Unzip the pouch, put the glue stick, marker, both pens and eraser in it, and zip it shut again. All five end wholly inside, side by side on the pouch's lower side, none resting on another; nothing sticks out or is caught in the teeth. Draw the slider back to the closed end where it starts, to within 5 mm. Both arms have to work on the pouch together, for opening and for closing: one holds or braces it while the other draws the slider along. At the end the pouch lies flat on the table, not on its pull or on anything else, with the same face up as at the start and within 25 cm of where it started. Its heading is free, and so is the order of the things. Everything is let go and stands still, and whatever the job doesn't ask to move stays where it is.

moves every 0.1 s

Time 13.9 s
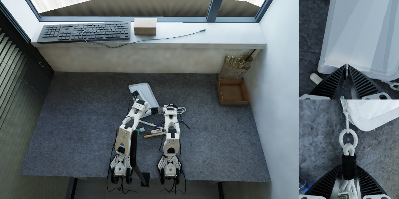C561 R523730359501589546491454589011 L492728359509598518583482554000

R509503501495512504490 L494511492494499503500
R508504500495512504490 L494511492494499503500
R508504500495512504490 L494511492493499503500
R508504500495512503490 L494511492493499503500
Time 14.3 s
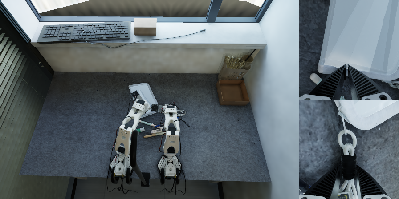C561 R523732358501593537505463593011 L492728359509598518583482554000

R508503500495511503490 L494511492493499503500
R508501501498508502490 L494511492493499503500
R508499502501505501490 L494511493494499503500
R508499501501504500490 L494511492493499503500
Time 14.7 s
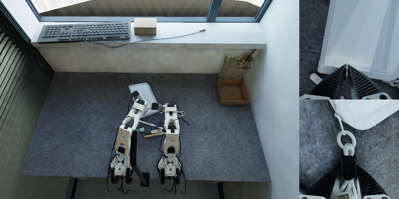C561 R523733358501594533510467594011 L492728359509598518583482554000

R507499501501504500490 L494511492493499503500
R507500501501504500490 L494511492493499503500
R508500501501504500490 L494511492493499503500
R508500501501504500490 L494511492493499503500
R507500501501504500490 L494511492493499503500
R507500501501504500490 L494511492493499503500
R507500501501504500490 L494511493494499503500
R508500500500504500490 L495510493494499502500
R508499501501504500490 L495510493494499502500
R507500501501504500490 L495510493494499502500
R507500501501504500490 L495510493494499502500
R508499501501504500490 L495510493494499502500
R507500501501504500490 L495510493494499502500
R507500501501504500490 L495510493494499502500
R508499501501504500490 L495510493494499502500
R508500500501504500490 L495510493494499502500
R507499501501504500490 L495508494495499502500
R507499501501504500490 L495508494495499502500
R507500501501504500490 L495509494495499502500
R508499501501504500490 L495508494495499502500
R507500501501504500490 L496509494495499502500
R507500501501504500490 L496509494495499502500
R508499501501504500490 L496509494495499502500
R507500501501504500490 L495508494495499502500
R507500501501504500490 L495508494495499502500
R507499501501504500490 L495509494495499502500
R507500501501504500490 L495508494495499502500
R507500501501504500490 L496510491494500503500
R508499500501504500490 L497513488492501503500
R510498503501502499490 L497511489493500503500
R512496507500500498490 L497511489493500503500
R514496509501498498490 L497511489493500503500
R514498509501498498490 L497511489493500503500
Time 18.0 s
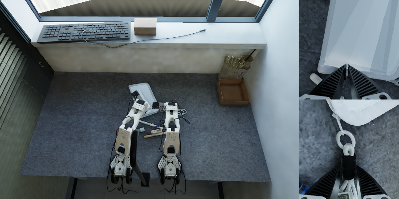C561 R525732360502594533504467594011 L492728359509598518583482553000

R514499508501499498490 L497511490493500503500
R514500508502499498490 L497511490493500503500
R513499505 L496511490493500503500
R511498503501503500490 L497511489493500503500
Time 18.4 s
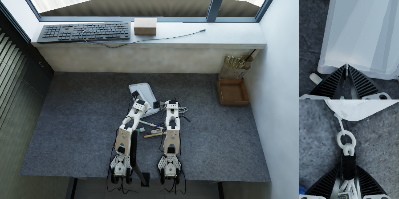C561 R526733362502594533498467594011 L492728359509598518583482553000

R510498502501504500490 L497511489493500503500
R510497502502504500490 L496511490493500503500
R510498501502504500490 L496511490493500503500
R510498501502504500490 L497511490493500503500
R510498501502504500490 L497511489493500503500
R510498501501504500490 L497511489493500503500
R510498501501504500490 L496511490493500503500
R510498501502504500490 L496511490493500503500
R510498501502504500490 L497511490493500503500
R510498501502504500490 L497511490493500503500
R510498501501504500490 L497511490493500503500
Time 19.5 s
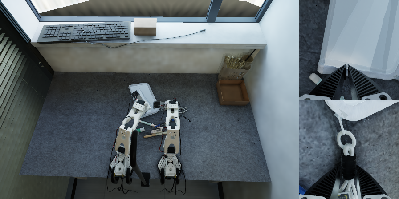C561 R526733362502595532498468595011 L492728359509598519583482553000

R510498501502504500514 L496502490493500503500
R510498501502504500513 L496492490493500503500
R509488501501504500510 L494478491495499502500
R503478502 L494465497
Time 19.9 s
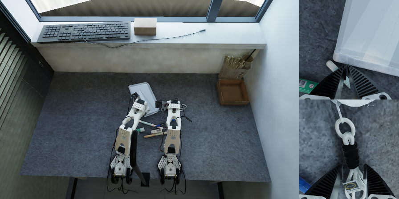C561 R529731362503595530502470595023 L489727352503600503583496555000

R496471498501501500500 L482468498505493498500
R490468493501501501500 L469477496510487497500
R477480483498501503500 L456486489509481497500
R464493475496499504500 L451487486510478498500
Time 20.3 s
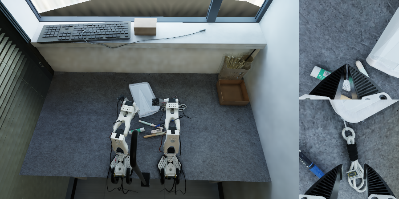C561 R522722357501596529503471596023 L474721347503600508569492572000

R459501466492497503505 L448488486510475499500
R457501463491495502505 L448489486511473500500
R456501463491493501505 L448489486511471501500
R456501464491491499500 L448488486510469502500
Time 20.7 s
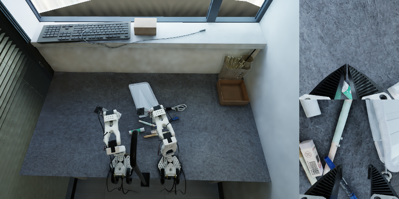C561 R505723343496599516496484599028 L453719340499599515539487591000

R461500467492491498500 L453489488510472503500
R465500471494491497500 L458490490509476504500
R476500480497493498500 L469491494507484504500
R484500487498495499500 L478491497506489504500
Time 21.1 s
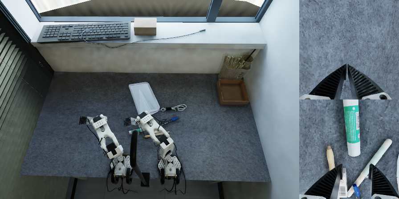C561 R489723330499600505481495598029 L435718333491598519503482598000

R492499495 L488491501505495504500
R497499500 L495492503505499504500
L497492504505500503500
L497492504504500503500
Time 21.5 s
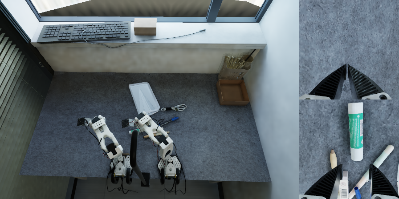C561 R488723329499600505479495598029 L433718333490598519501481598000

L497492504504500503500
L497492503504500503500
L497492503504500503500
L497492504504500503500
L497492504504500503500
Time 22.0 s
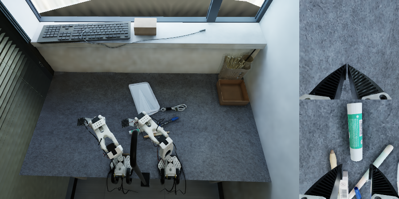C561 R488723329499600505480495598029 L433717333489598519501480598000

L497492504504500503500
L497492504505500503500
L497492503504500503500
L498493503504501503500
L497492504504500503500
R500508500 L497492503504500503500
R500516500 L497493503504500503500
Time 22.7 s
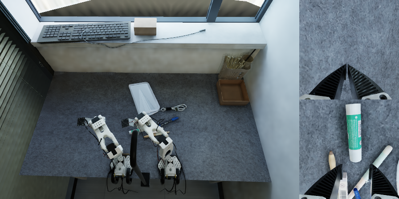C561 R488724330499600506480494598029 L433717333489597520501480598000

R500520500 L497493503504500503500
R500521499 L498492504504500503500
R501519499 L497492503504500503500
R501516499 L497492503504500503500
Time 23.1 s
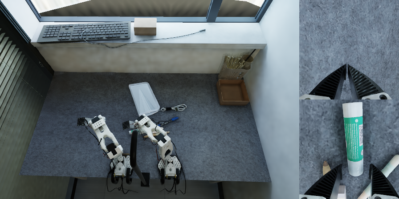C561 R488732330499600505480495598029 L433717333489597520501480598000

R501509499 L497493503504500503500
R501504499 L497493503504500503500
R500501500500499500471 L497492503504500503500
R500501500500499500471 L497492503504500503500
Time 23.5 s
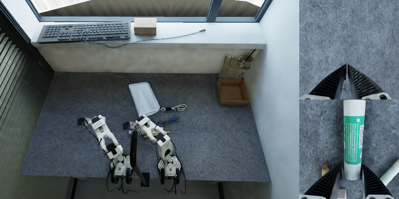C561 R488733330499600505480495598018 L433717333489597520501480598000

R499501500500499500482 L497493503504500503500
R500502500500499500482 L498493503504500503500
R500502499500499500482 L497492503504500503500
R500491499 L497492504504500503500
R500479500 L497493503504500503500
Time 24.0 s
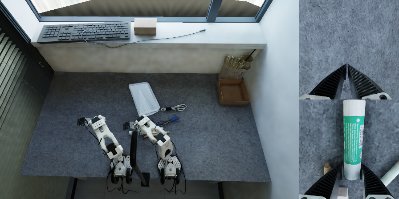C561 R489732329502600502480498598018 L433717333489597520501480598000

R499475500 L497492503504500503500
R497474503503499502490 L497492503504500503500
R498485502 L497493503504500503500
R498494502503500502490 L497493503504500503500
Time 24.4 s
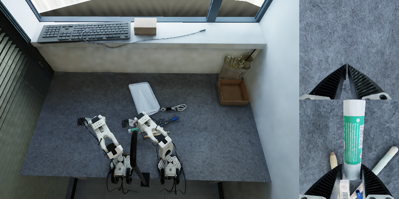C561 R488725329501600502480498598018 L433717333489597520501480598000

R499498501 L497492503504500503500
R499497501 L497492504504500503500
R499498500 L497493503504500503500
L497493503504500503500
R499498501 L497492503504500503500
R499497501 L497492503504500503500
R499498501 L497493503504500503500
R499498501 L497493503504500503500
R499498501 L497492504504500503500
R499498500 L497492503504500503500
R499498500 L498493503504500503500
R503498502502507501490 L498493503504500503500
R506497502502516501490 L497492504504500503500
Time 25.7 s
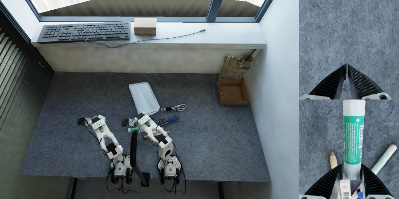C561 R488725329501600503487497599018 L433717333489597520501480598000

R512498502501530501490 L497493504504501503500
R518498504502542501490 L497493503504500503500
R521498504502548501490 L497492504504500503500
R522498504503550502490 L497492504504500503500
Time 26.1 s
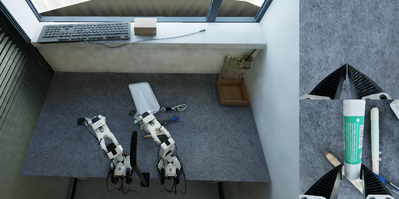C561 R496724330504600503550496586018 L433717333489597520501480598000

R520499504503546501490 L497492503504500503500
R517499504503542501490 L498493503504500503500
R513502504499533499490 L497493503504500503500
R510506503495524497490 L497492504504501503500
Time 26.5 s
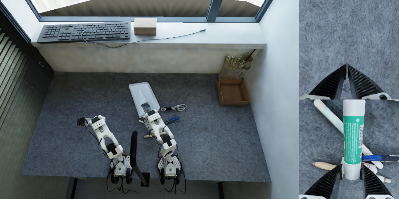C561 R503725331506600500589495545018 L433717333489597520501480598000

R503509508493512496490 L497492504504500503500
R498510513493503497490 L498493503504500503500
R494508521499500500490 L498493503504500503500
R492506526505501502490 L497492503504500503500
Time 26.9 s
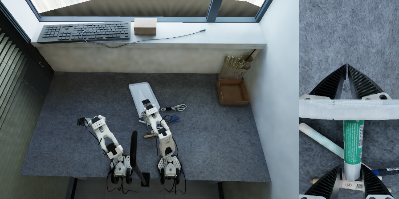C561 R502729337509599493592494539018 L433717333489597520501480598000

R491505527508500503490 L497492503504500503500
R492505526508500504490 L497492503504500503500
R495504521507500503490 L497493503504500503500
R496504516505500502490 L497493503504500503500
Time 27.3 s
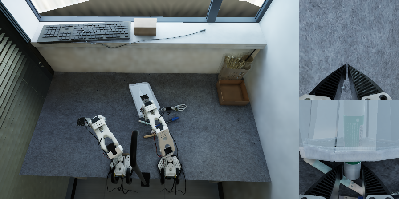C561 R499731346506600501592494538018 L433717333489597520501480598000

R498502509503500501490 L497492504504500503500
R499500504 L497492504504500503500
L497493503504500503500
L498493503504500503500
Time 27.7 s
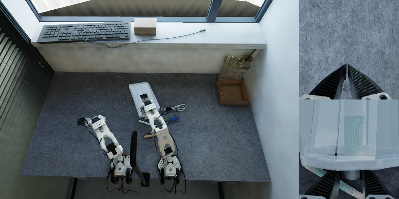C561 R499732347505600502592494538018 L433717333489597520501480598000

R501499502 L497492503504500503500
L497492504504500503500
L497493503504500503500
L497493503504500503500
L497492504504500503500
L497492504504500503500
L498492503504500503500
L498493503504500503500
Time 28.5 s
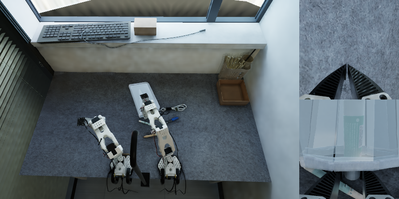C561 R499732347505600503592494538018 L433717333489597520501480598000

L497493503504500503500
L497492504504501503500
R499500500500499500514 L497492504504500503500
R499500500500499500510 L498493503504500503500
R500500500501500500508 L498493503504500503500
L497492503504500503500
